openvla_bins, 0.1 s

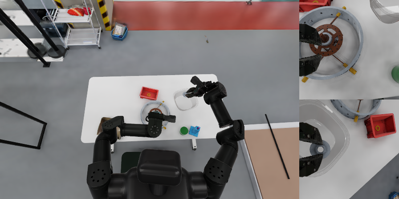R 303 -47 1243, -45 13 88, 48 -80 36, 23. L 46 145 1178, 2 17 99, -13 98 -16, 24. Camera 1227, 2 -41 -91

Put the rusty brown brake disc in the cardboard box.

128 132 137 128 128 128 0 127 131 133 128 128 129 61
